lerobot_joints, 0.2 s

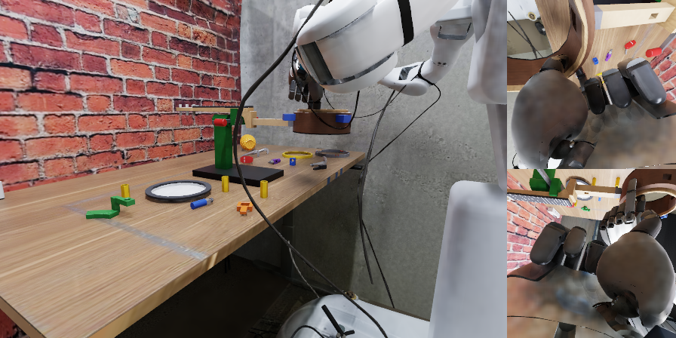R joints -44 -55 -3 -109 9 51 51, 397 -102 349, 3 49 -87, -57 -70 -42, 95, tips -81 -110 227, -78 -230 224, -30 -140 134, -6 -137 139, 10 -146 127. L joints 34 52 38 -143 37 -5 -47, 352 -29 209, 4 -2 -100, 72 -70 5, 13, tips -54 160 215, -55 182 216, -28 153 120, -7 157 116, 12 161 110. Camera 28 820 242, 52 -83 -22, -85 -53 0
{"right_j1.pos": -43.7, "right_j2.pos": -55.4, "right_j3.pos": -2.8, "right_j4.pos": -108.7, "right_j5.pos": 9.4, "right_j6.pos": 50.7, "right_j7.pos": 50.6, "right_grip.pos": 100, "right_thumb_x.pos": -80.8, "right_thumb_y.pos": -109.9, "right_thumb_z.pos": 227.2, "right_index_x.pos": -77.7, "right_index_y.pos": -229.6, "right_index_z.pos": 224.1, "right_middle_x.pos": -29.6, "right_middle_y.pos": -139.8, "right_middle_z.pos": 134.3, "right_ring_x.pos": -6.0, "right_ring_y.pos": -137.0, "right_ring_z.pos": 139.4, "right_little_x.pos": 9.6, "right_little_y.pos": -146.5, "right_little_z.pos": 127.1, "left_j1.pos": 33.5, "left_j2.pos": 52.0, "left_j3.pos": 37.5, "left_j4.pos": -142.7, "left_j5.pos": 37.2, "left_j6.pos": -4.7, "left_j7.pos": -47.4, "left_grip.pos": 13, "left_thumb_x.pos": -53.9, "left_thumb_y.pos": 159.7, "left_thumb_z.pos": 214.7, "left_index_x.pos": -54.9, "left_index_y.pos": 182.0, "left_index_z.pos": 216.3, "left_middle_x.pos": -28.0, "left_middle_y.pos": 153.3, "left_middle_z.pos": 119.7, "left_ring_x.pos": -7.5, "left_ring_y.pos": 157.0, "left_ring_z.pos": 116.3, "left_little_x.pos": 11.9, "left_little_y.pos": 161.2, "left_little_z.pos": 110.0}

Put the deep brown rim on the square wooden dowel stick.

{"right_j1.pos": -43.7, "right_j2.pos": -55.4, "right_j3.pos": -2.8, "right_j4.pos": -108.7, "right_j5.pos": 9.4, "right_j6.pos": 50.7, "right_j7.pos": 50.6, "right_grip.pos": 100, "right_thumb_x.pos": -80.8, "right_thumb_y.pos": -109.9, "right_thumb_z.pos": 227.2, "right_index_x.pos": -77.7, "right_index_y.pos": -229.6, "right_index_z.pos": 224.1, "right_middle_x.pos": -29.6, "right_middle_y.pos": -139.8, "right_middle_z.pos": 134.2, "right_ring_x.pos": -6.0, "right_ring_y.pos": -137.0, "right_ring_z.pos": 139.4, "right_little_x.pos": 9.6, "right_little_y.pos": -146.5, "right_little_z.pos": 127.1, "left_j1.pos": 32.7, "left_j2.pos": 51.6, "left_j3.pos": 37.6, "left_j4.pos": -141.6, "left_j5.pos": 36.8, "left_j6.pos": -5.4, "left_j7.pos": -47.3, "left_grip.pos": 0, "left_thumb_x.pos": -53.9, "left_thumb_y.pos": 159.5, "left_thumb_z.pos": 214.8, "left_index_x.pos": -54.8, "left_index_y.pos": 181.6, "left_index_z.pos": 216.2, "left_middle_x.pos": -28.0, "left_middle_y.pos": 153.3, "left_middle_z.pos": 119.7, "left_ring_x.pos": -7.5, "left_ring_y.pos": 157.0, "left_ring_z.pos": 116.3, "left_little_x.pos": 11.9, "left_little_y.pos": 161.2, "left_little_z.pos": 110.0}
